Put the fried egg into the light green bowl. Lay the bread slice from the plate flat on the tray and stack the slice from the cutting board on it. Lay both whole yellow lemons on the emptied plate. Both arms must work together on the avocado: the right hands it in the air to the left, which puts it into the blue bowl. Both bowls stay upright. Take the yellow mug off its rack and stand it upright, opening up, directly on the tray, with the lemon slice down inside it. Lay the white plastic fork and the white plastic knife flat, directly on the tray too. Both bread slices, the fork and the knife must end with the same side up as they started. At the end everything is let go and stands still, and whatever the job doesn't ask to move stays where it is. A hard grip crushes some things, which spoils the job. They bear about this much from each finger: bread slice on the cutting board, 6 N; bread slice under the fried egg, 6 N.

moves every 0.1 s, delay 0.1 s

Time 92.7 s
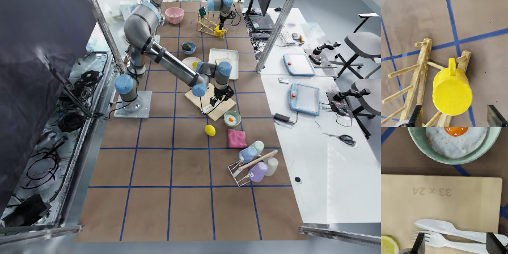C561 R541733426500600500430500429075 L561719644499586551481550415078

R473499390500512500500
R466499390500513500500
R465500404500511500500
R470500422500509500500
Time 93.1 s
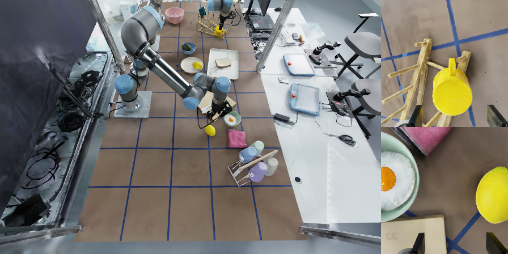C561 R535733398500600500422500437075 L561719644499586551481550415078

R477500445500506500500
R485501467500504500500
R491501482
R495501492
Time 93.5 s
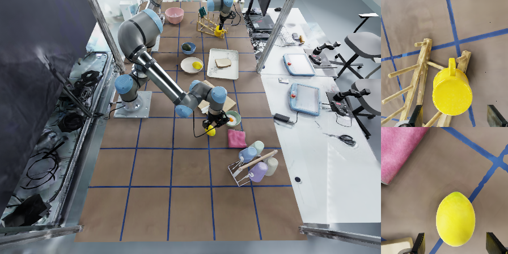C561 R529733383500600500418500442075 L561719644499586551481550415078

R497501496
R498501498
hold
hold
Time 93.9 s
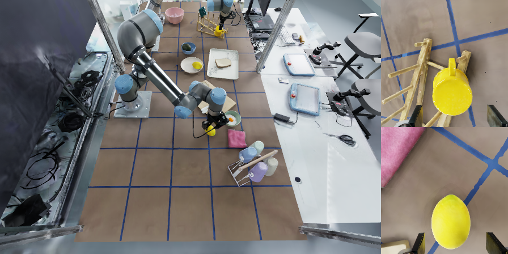C561 R529733381500600500418500443075 L561719644499586551481550415078

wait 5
R501506501500500500510
R501511502500501500510
R502516502500501500510
R502520503500502500510
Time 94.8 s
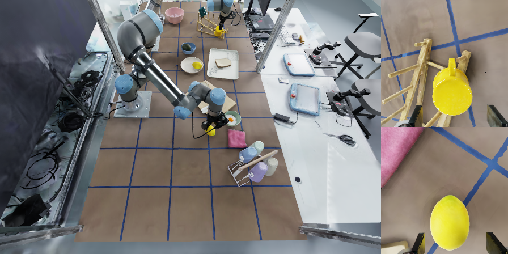C561 R528733381500600500418500443075 L561719644499586551481550415078

R502521504
R501520503
R501519502
R500517502
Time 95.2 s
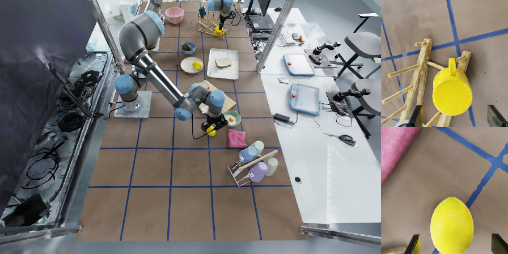C561 R529738381500600500417500444085 L561719644499586551481550415078

R500516501
R500514501
R500513501
R500512501
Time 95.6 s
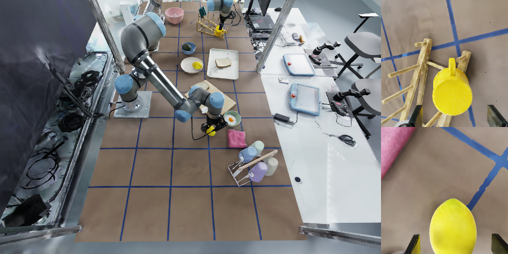C561 R529741382500600500417500444085 L561719644499586551481550415078

R500511501
R500511501
R500510501
R500509501
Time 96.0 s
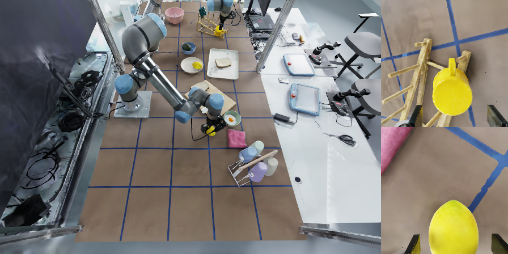C561 R529743382501600500417500444085 L561719644499586551481550415078

R500507501
R500507501
R500506501
R500506502
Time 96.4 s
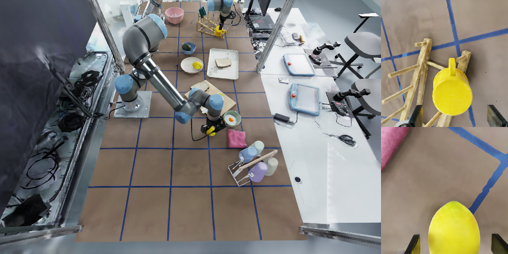C561 R529745382501600500417500444085 L561719644499586551481550415078

R500506502
R500506502
R500506501
R500506501
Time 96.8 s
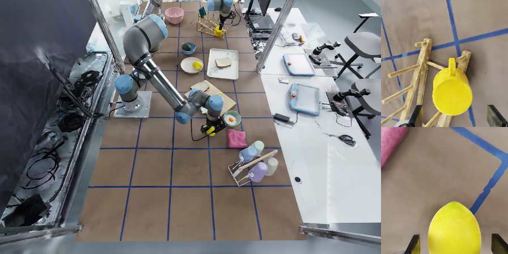C561 R529746382501600500417500444085 L561719644499586551481550415078

R500506501
R500507501
R500507501
R500507501
